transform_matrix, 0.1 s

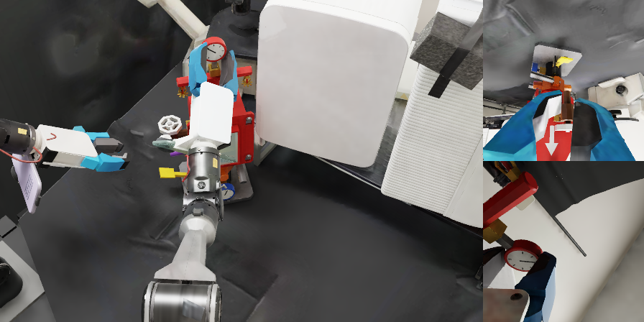R 478 14 412, 78 54 31, -62 59 52, 46. L 315 141 194, 65 -31 -69, 44 90 1, 18. Camera -191 -482 1119, 53 34 -78, 54 -84 0
right matrix: -0.098 -0.616 0.782 0.478 0.602 0.589 0.540 0.014 -0.793 0.523 0.313 0.412; gripper: 0.046
left matrix: -0.620 0.443 0.648 0.315 0.312 0.897 -0.314 0.141 -0.720 0.007 -0.694 0.194; gripper: 0.018

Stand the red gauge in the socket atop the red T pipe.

right matrix: -0.106 -0.613 0.783 0.479 0.602 0.587 0.541 0.014 -0.791 0.529 0.307 0.405; gripper: 0.001
left matrix: -0.619 0.443 0.648 0.315 0.312 0.897 -0.315 0.141 -0.720 0.007 -0.693 0.194
